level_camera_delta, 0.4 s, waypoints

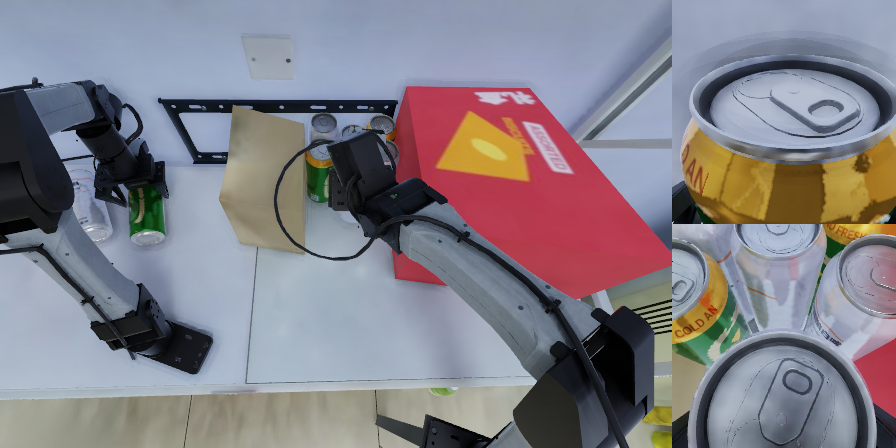R 73 530 355, -1 72 69, 100 0 1, 67. L -382 657 385, 4 99 -13, 96 0 28, 84. Camera 693, 5 89 45, 100 -6 0

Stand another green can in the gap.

R500500500500500500459 L502501501500499499459
